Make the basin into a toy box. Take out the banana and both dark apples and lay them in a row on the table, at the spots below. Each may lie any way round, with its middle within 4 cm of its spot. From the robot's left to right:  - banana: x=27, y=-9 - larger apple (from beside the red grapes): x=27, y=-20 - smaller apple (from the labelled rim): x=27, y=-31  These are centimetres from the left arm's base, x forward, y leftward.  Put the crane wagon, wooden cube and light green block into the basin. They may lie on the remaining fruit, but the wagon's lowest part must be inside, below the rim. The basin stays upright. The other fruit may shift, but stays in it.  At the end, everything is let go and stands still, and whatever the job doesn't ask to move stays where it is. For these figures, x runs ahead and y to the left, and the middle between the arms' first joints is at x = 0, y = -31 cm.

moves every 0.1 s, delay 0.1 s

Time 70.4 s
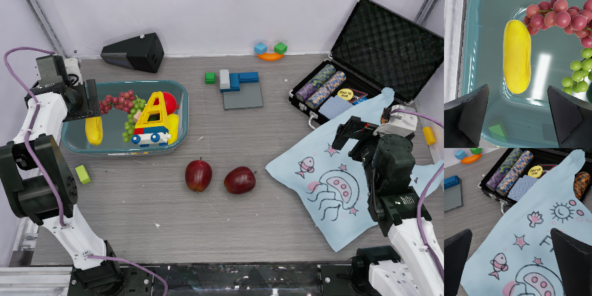C560 R579686377510523597596522485085 L399714409487581557598501521065

L496503514502496499500
L496498513503497500500
L496497513503497500500
L496497513503497500500
L496497513503497500500
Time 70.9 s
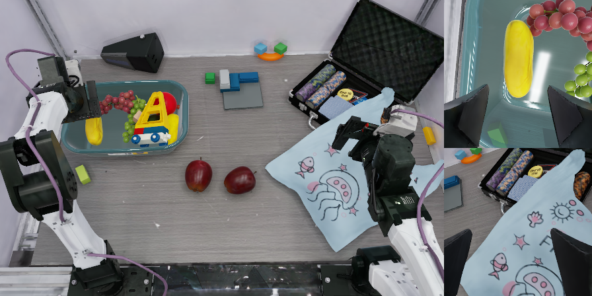C560 R579686377510523597596522485085 L399715410487582556598500522065

L497498511502497500500
L498501506
L500502502
hold
hold
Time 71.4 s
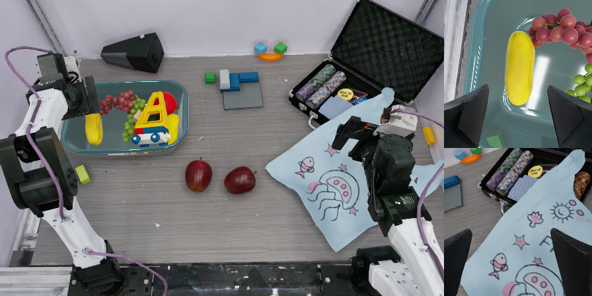C560 R579686377510523597596522485085 L398714412485581557597500525065

hold
L501510501498501499500
L500520501496502499500
L501528501494502498500
L501532499493503498500
L502529499493503498500
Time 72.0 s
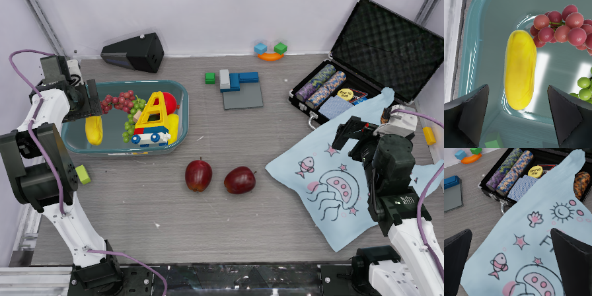C560 R579686377510523597596522485085 L398722412486584553597500525065

L502524500495502499500
L503522501495502499500
L505522501495502499500
L505525501495502499500
L505529499495502499500
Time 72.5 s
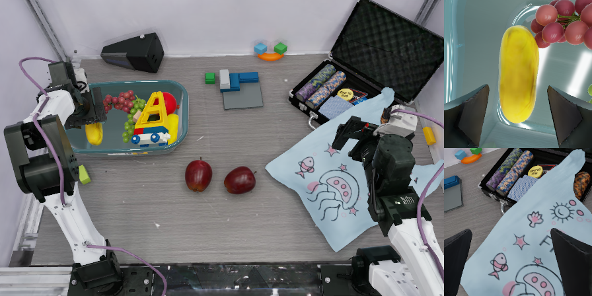C560 R579686377510523597596522485085 L399730413489587548597499525065

L503522498497502500500
L501513498
L500502497
L499497495
L499497495498501501460
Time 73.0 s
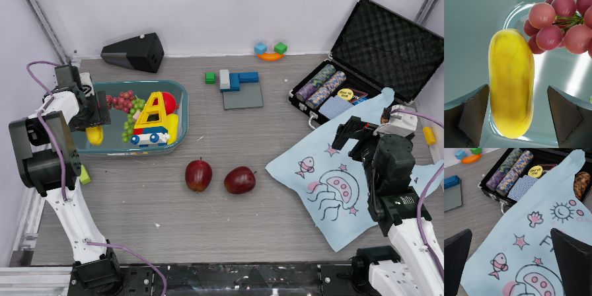C560 R579686377510523597596522485085 L400735414490588546597498524065

L500497495498501501460
L500497496498501500460
L501498495498501500460
L501498495498501500460
L501499494498501500460
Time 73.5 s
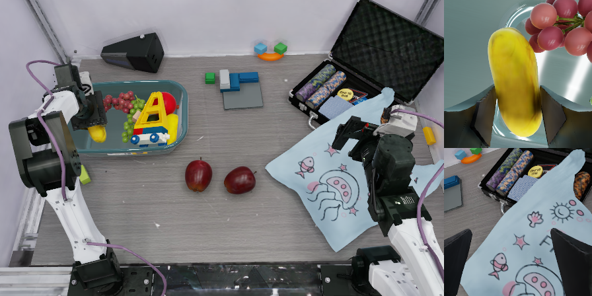C560 R579686377510523597596522485085 L399735414489588546597499524046

L501499494
L501499495
L501499497
L500498498
L500498499
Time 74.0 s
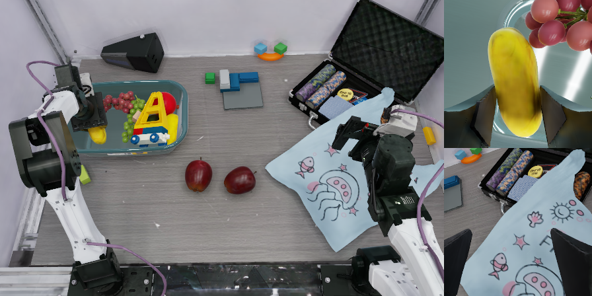C560 R579686377510523597596522485085 L400735413490589544597499524046

L500498499
L500498499
L500498500
L500498499
L500498500
L500498499
L500498499
hold
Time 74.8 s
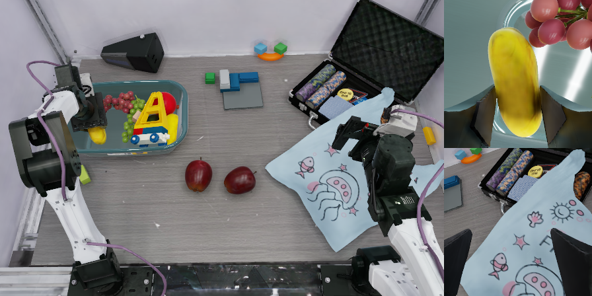C560 R579686377510523597596522485085 L400735413490589544597500523046

hold
hold
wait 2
L500487500502500500490
L500472500503500501490
L500461499506500501490
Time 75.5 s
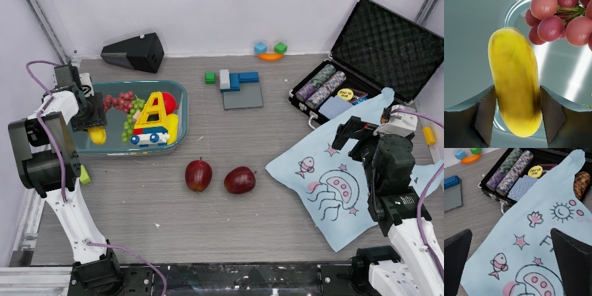C560 R579686377510523597596522485085 L400734412490589545597500523046

L500456499507500502490
L500447498510500502490
L500442495511500503490
L502432491512501503490
L504423488514501504490
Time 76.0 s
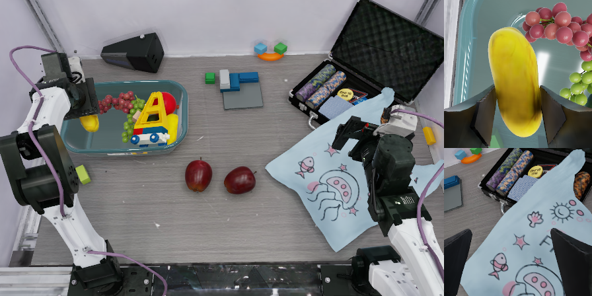C560 R579686377510523597596522485085 L400710412486580558597500523046

L517428476510502502490
L529435466506502500490
L547457454497502497490
L560477446490502495490
L567498440484501493490
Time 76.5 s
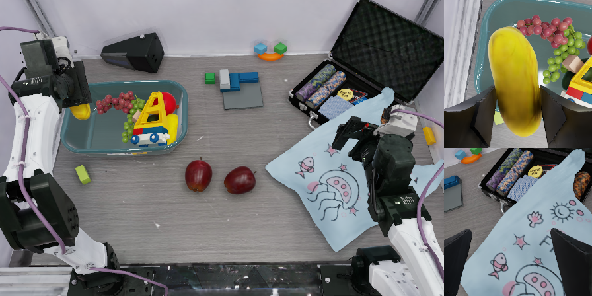C560 R579686377510523597596522485085 L408684402486571569598500520046

L566511435480500493490
L563519432479498494490
L561520431479497496490
L560524432481495498490
L557527434482494500490
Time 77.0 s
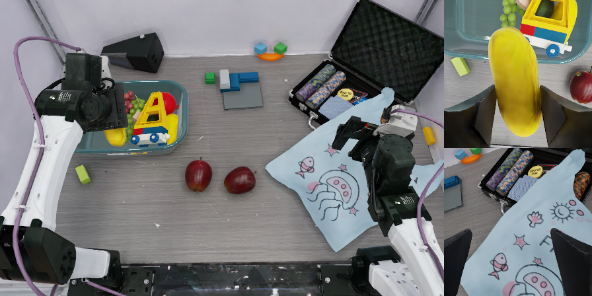C560 R579686377510523597596522485085 L439683376497582557599497510046

L542550448486493501490
L527569462490492502490
L509586481493491502490
L503586499499492501490
L504575514504494499490
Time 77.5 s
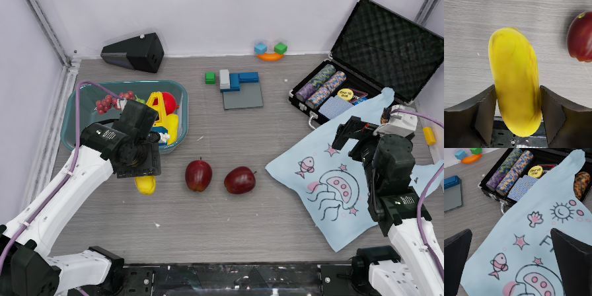C560 R579686377510523597596522485085 L449709356493591541599502511046

L506567519507496498490
L507553522507497498490
L506546521506497498490
L505534518505497499490
L504527515505497499490
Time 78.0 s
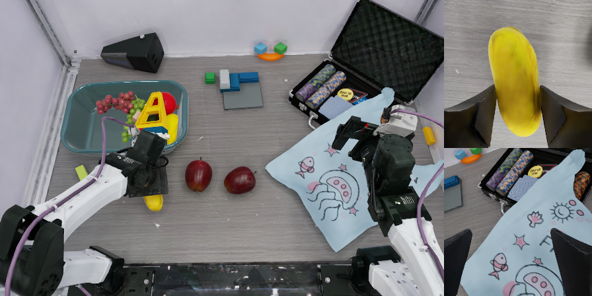C560 R579686377510523597596522485085 L450730358495590543599500512046

L502519512503497500490
L501514509502497501490
L500509507500497501490
L498507504499497502490
L498507501498497502525
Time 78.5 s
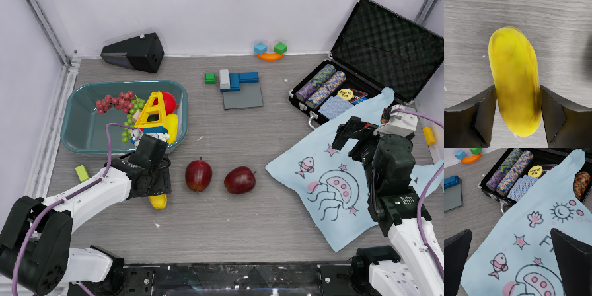C560 R579686377510523597596522485085 L451733361496588548599498512046

L497508501498497502525
L497508501498497502524
L497507501498497502500
L497508500498497502500
L498507500498497502500
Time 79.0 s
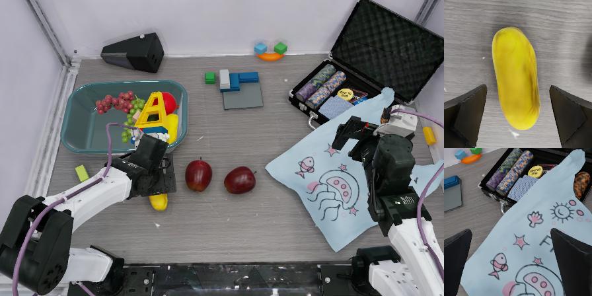C560 R579686377510523597596522485085 L451734361495588547599499513070

L499504500
hold
hold
L501499501
L501499501
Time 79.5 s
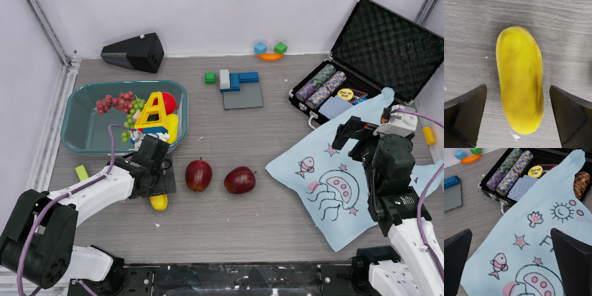C560 R579686377510523597596522485085 L450735361493589546599500515070

L501499501
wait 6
L501483501
L501467501
L493446502502498500500
L483433502505496501500
L453446501507491504500
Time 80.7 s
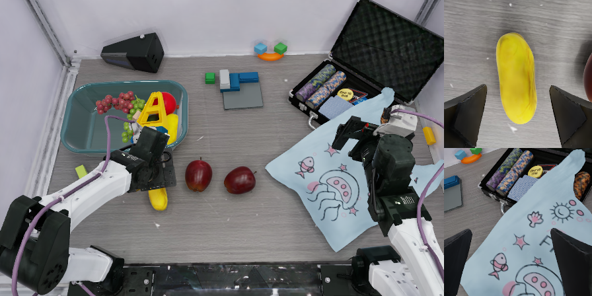C560 R579686377510523597596522485085 L451725364494587549599498516070

L425465501508486506500
L405489501508484509500
L403502503509485509500
L414512505510490508478
L425512513512494507478
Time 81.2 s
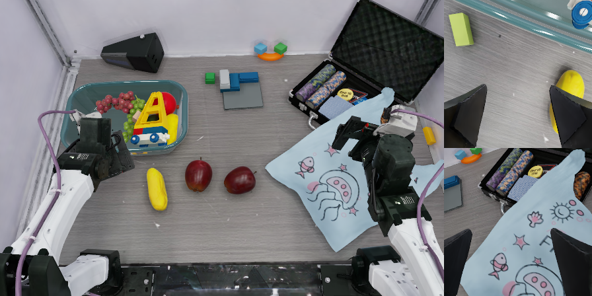C560 R579686377510523597596522485085 L421713366475579556591500541067

L441509518513498505484
L452508521512501504500
L470512519509504503500
L483515515506506502500
L495510511505506501500
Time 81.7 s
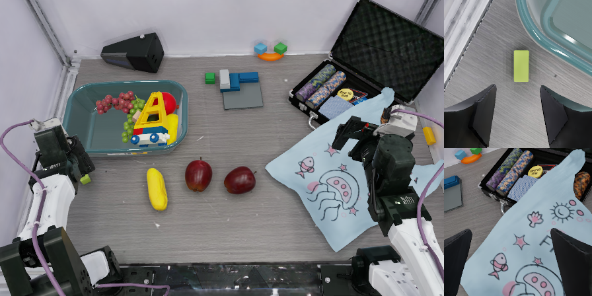C560 R579686377510523597596522485085 L397719369463571560586501551048

L500505508504506500500
L501501505504504500500
L502502502502504499500
L502504500501503499500
L503505500501503499500
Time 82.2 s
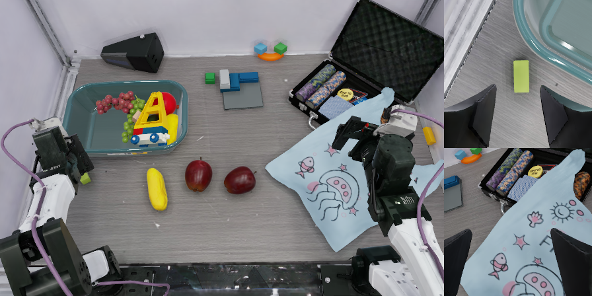C560 R579686377510523597596522485085 L396719372464569563587501549048

L503504500
L502502500
hold
hold
hold
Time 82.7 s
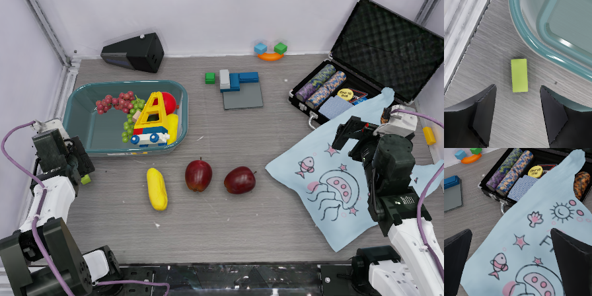C560 R579686377510523597596522485085 L397721371466569564588500547048

hold
hold
L501509500499498500500
L501517500499497499500
L501527501498496499500
L501532501498495499500
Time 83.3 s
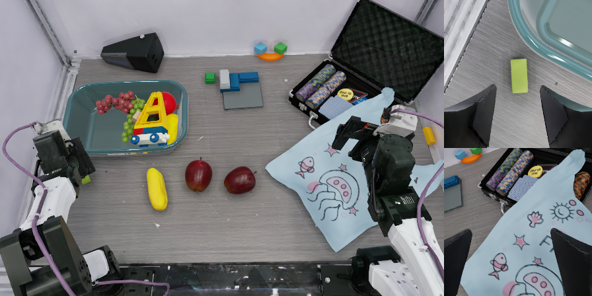C560 R579686377510523597596522485085 L397723371467570564588499547048

L499531503499495499500
L498527504501496500500
L497522506502496501500
L497520506502496501500
L497509506502497501500
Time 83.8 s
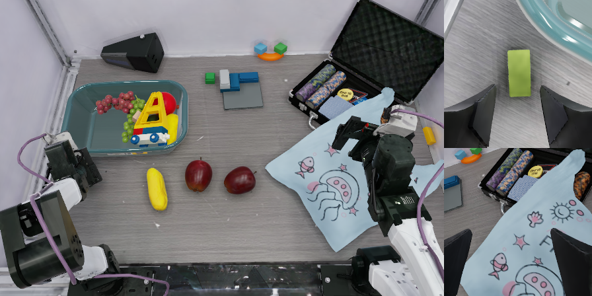C560 R579686377510523597596522485085 L398737370467573560587500548048

L497500506503497501500
L499498502501497501460
L500499501500497501460
L500499500500497500465
L500499500500497500479
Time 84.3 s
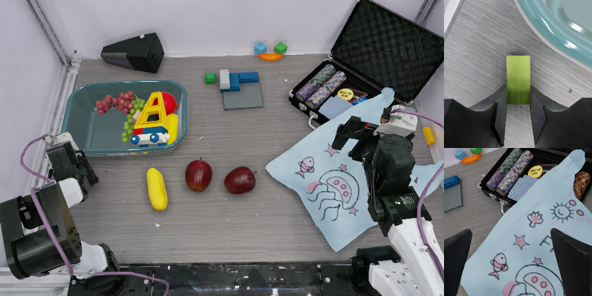C560 R579686377510523597596522485085 L397737372466572561587500549022

L500499500500497500479
L500499500500497500479
hold
hold
hold
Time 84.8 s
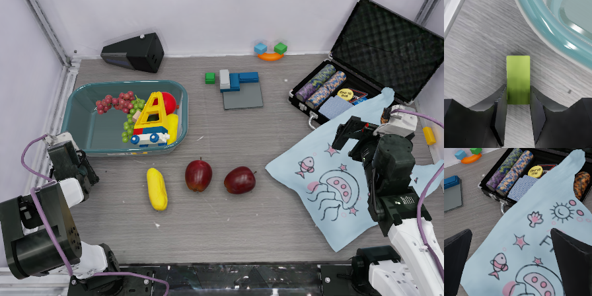C560 R579686377510523597596522485085 L397737372465571561586499551022

hold
hold
L500483499
L501466498501501501490
L501443496502503501490
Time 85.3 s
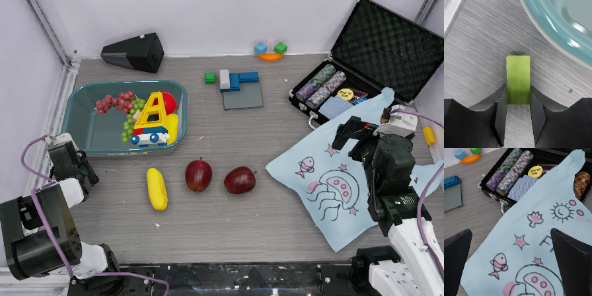C560 R579686377510523597596522485085 L398735370465572559586500551023

L500425497504505502490
L502417493502508501490
L505418486498511500490
L509430500497514500490
L513440517498516501490
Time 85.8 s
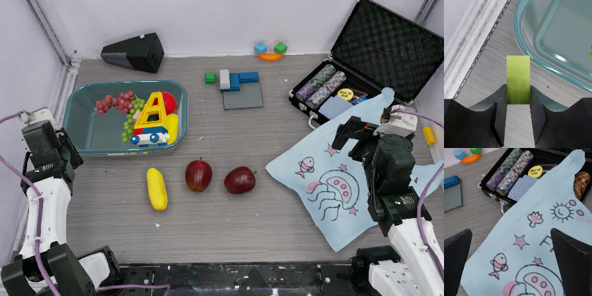C560 R579686377510523597596522485085 L396703372463563569588499548023

L518467547502518502490
L520487570505518503490
L520504585509518503490
L515503596515517505490
L509512589515516505490
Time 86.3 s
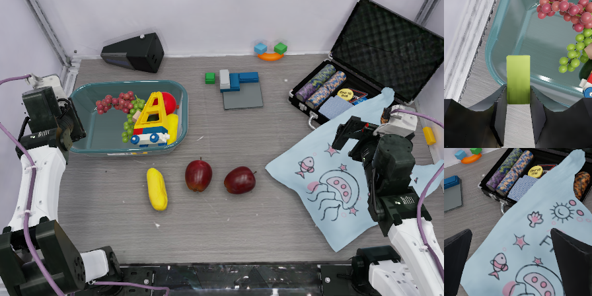C560 R579686377510523597596522485085 L403698392476563574595499531023

L506522580512515504490
L504541555504515502490
L503554536498514501490
L502553522496513500490
L503550516495511500490
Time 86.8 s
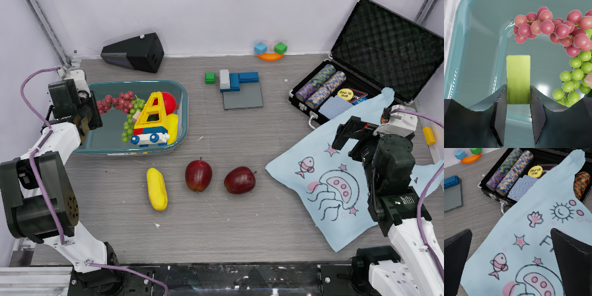C560 R579686377510523597596522485085 L405719409485566574598500519023

L502543512496509499490
L501538509496507499490
L501529509498506499490
L499522509499505499490
L499513510501505500490
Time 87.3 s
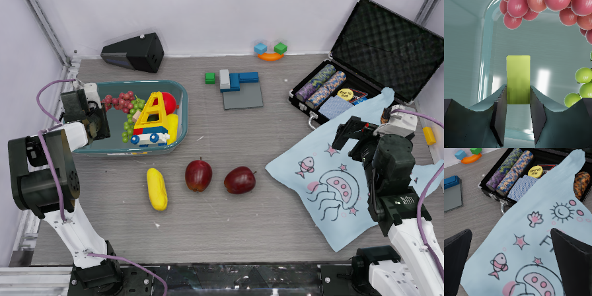C560 R579686377510523597596522485085 L406735409490573567599500515023

L499506510503504500490
L499500510503504500490
L499499509503504500490
L499499508502504500516
L499499508502504500516
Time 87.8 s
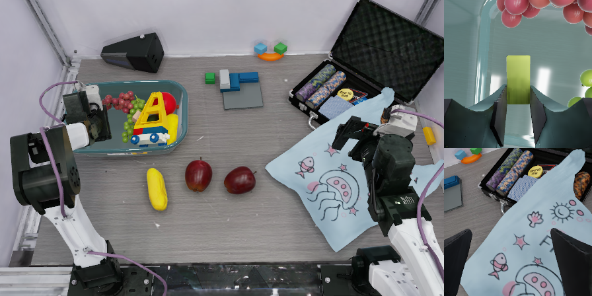C560 R579686377510523597596522485085 L406736410490573568599500515023

L499499508502504500515
L499499508502504500500
L499499508502504500500
L499499507502503500500
L499499505502502500500
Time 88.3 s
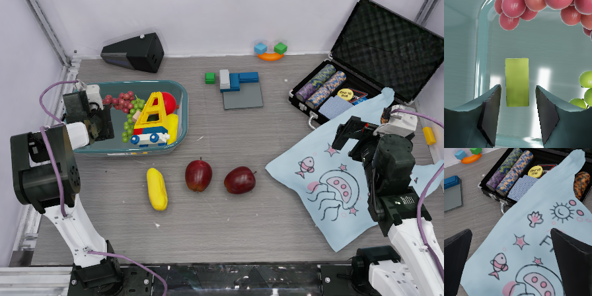C560 R579686377510523597596522485085 L406736411492573568599500512038

L498498503
L499498502
L499499502
hold
hold
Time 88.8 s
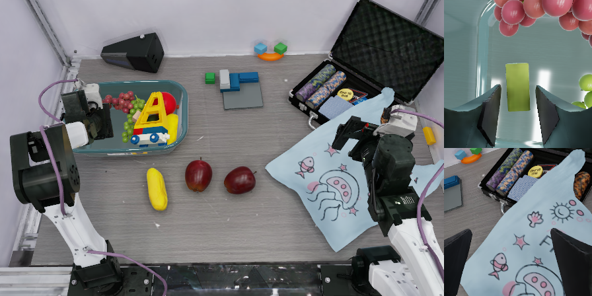C560 R579686377510523597596522485085 L405736412492572569599500511038

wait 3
L500483499502500500500
L500467499504500501500
L500451500507500501500
L500437500511500502500
L500419498514498503500
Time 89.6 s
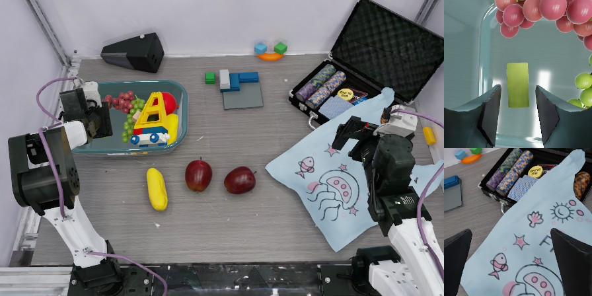C560 R579686377510523597596522485085 L405729412492569572599500511038

L500412492514496502500
L501417472506493500500
L501424454498489498500
L501449434488487496500
L500473420481486494500
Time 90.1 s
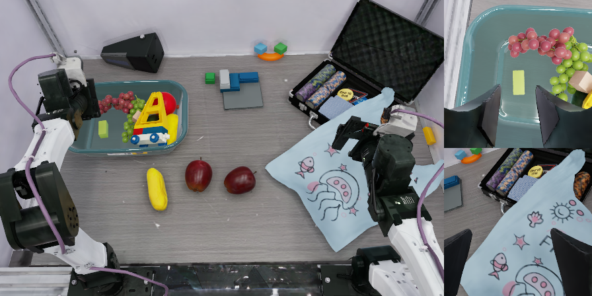C560 R579686377510523597596522485085 L406699408488558581599501514038

L500496418478487494540
L500508422478488494540
L501510437483491496536
L502509449487493497510
L501509463491495498506
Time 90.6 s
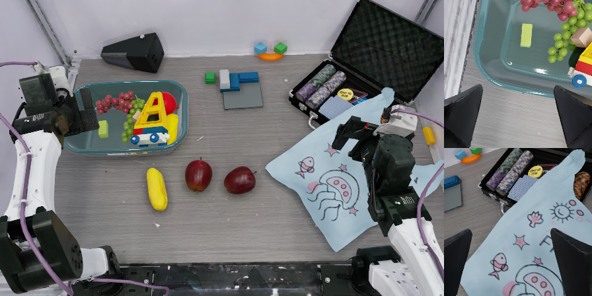C560 R579686377510523597596522485085 L406691386484570569597499524084

L501511473493495498500
L500513480493496498500
L501513483494496499500
L500512484495496499500
L500511485495496499500
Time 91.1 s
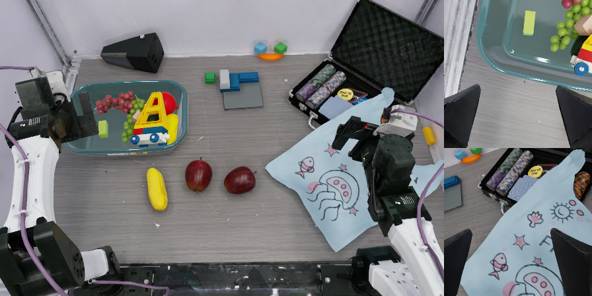C560 R579686377510523597596522485085 L406692382483573567597499525084

L500509487496497499500
L500504492498498500500
L499501496
hold
hold
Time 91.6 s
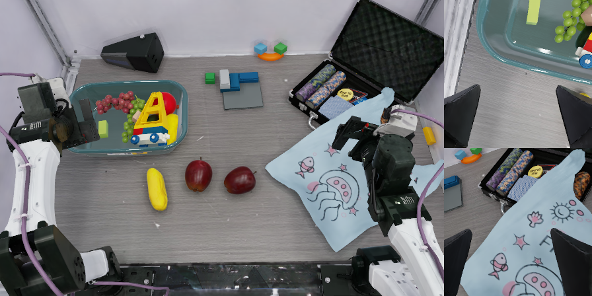C560 R579686377510523597596522485085 L406694379482575564596499528084

hold
hold
hold
hold
hold
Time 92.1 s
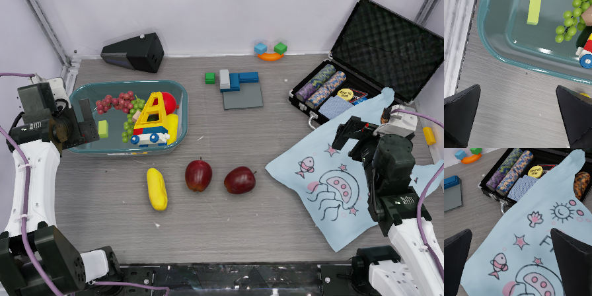C560 R579686377510523597596522485085 L406694379482575564596499528084

hold
hold
hold
hold
hold
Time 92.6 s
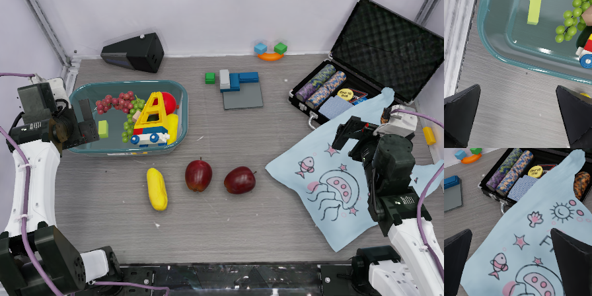C560 R579686377510523597596522485085 L406694379482575564596499528084

hold
hold
hold
hold
hold
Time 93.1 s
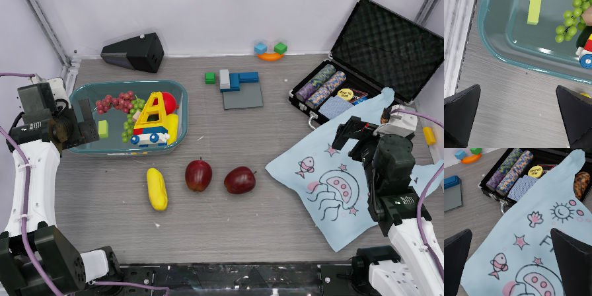C560 R579686377510523597596522485085 L406694379482575564596499528084

done
